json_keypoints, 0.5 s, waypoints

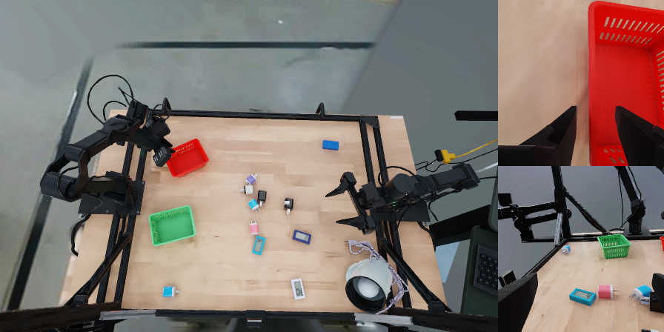R -62 -224 196, -26 97 -4, 96 25 -11, 80. L 185 320 64, 12 -56 -82, -85 -48 21, 27. Camera -294 53 1046, 39 -2 -92, 2 -100 3
{"right": {"points": [-31.6, -339.8, 200.5, -110.2, -236.3, 201.8, -14.3, -211.4, 190.5]}, "left": {"points": [170.9, 387.5, 161.6, 165.2, 308.5, 68.4, 205.2, 330.9, 58.8]}}

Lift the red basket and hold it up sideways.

{"left": {"points": [175.4, 370.5, 132.7, 171.0, 291.7, 39.6, 208.7, 313.0, 30.4]}}
